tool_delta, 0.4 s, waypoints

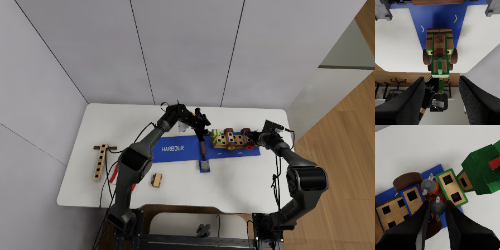R 347 992 469, 4 89 46, 92 14 -36, 22. L 95 891 469, 64 77 5, -8 0 100, 49. Camera 1089, 0 88 48, 100 0 0

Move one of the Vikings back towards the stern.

R526489449502500497487 L518498391479509548501
